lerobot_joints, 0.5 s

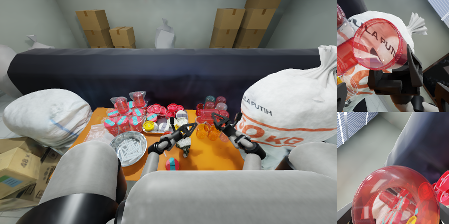R joints 24 -4 29 -115 40 50 -60, 513 -192 248, 76 60 24, 49 -31 -81, 69. L joints 22 4 -11 -102 41 33 -56, 469 -77 218, 42 -85 32, -57 3 82, 90. Torso joints 292. Base. Camera 63 60 721, 72 1 -70, 0 -100 -1
{"right_j1.pos": 24.1, "right_j2.pos": -3.7, "right_j3.pos": 29.0, "right_j4.pos": -115.4, "right_j5.pos": 40.4, "right_j6.pos": 49.5, "right_j7.pos": -59.7, "right_grip.pos": 77, "left_j1.pos": 22.1, "left_j2.pos": 4.1, "left_j3.pos": -10.7, "left_j4.pos": -102.0, "left_j5.pos": 41.4, "left_j6.pos": 32.8, "left_j7.pos": -55.6, "left_grip.pos": 100, "t1.pos": 292.0, "forward.pos": 0.0, "left.pos": 0.0, "turn_left.pos": 0.0}

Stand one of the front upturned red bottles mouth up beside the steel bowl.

{"right_j1.pos": 24.1, "right_j2.pos": -4.3, "right_j3.pos": 29.8, "right_j4.pos": -108.9, "right_j5.pos": 46.0, "right_j6.pos": 49.5, "right_j7.pos": -68.8, "right_grip.pos": 60, "left_j1.pos": 20.6, "left_j2.pos": 0.2, "left_j3.pos": -12.0, "left_j4.pos": -96.3, "left_j5.pos": 40.8, "left_j6.pos": 30.1, "left_j7.pos": -58.8, "left_grip.pos": 99, "t1.pos": 292.0, "forward.pos": 0.0, "left.pos": 0.0, "turn_left.pos": 0.0}
